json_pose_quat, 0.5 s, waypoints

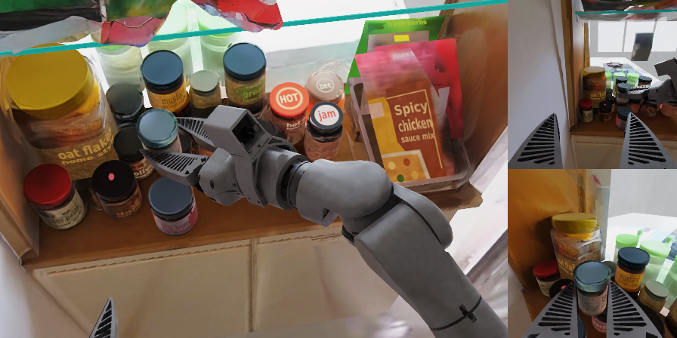R 552 112 139, 64 63 -44, 70 -72 0, 53. L 290 256 238, 94 0 -35, 0 -100 -1, 119. Camera 78 78 903, 47 -9 -88, -20 -98 0
{"right": {"position": [0.552, 0.112, 0.139], "rotation": [0.201, -0.787, -0.318, -0.490], "gripper": 0.053}, "left": {"position": [0.290, 0.256, 0.238], "rotation": [0.002, -0.820, 0.003, -0.572], "gripper": 0.119}}

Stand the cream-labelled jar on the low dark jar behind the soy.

{"right": {"position": [0.588, 0.160, 0.141], "rotation": [0.215, -0.772, -0.340, -0.492], "gripper": 0.012}}
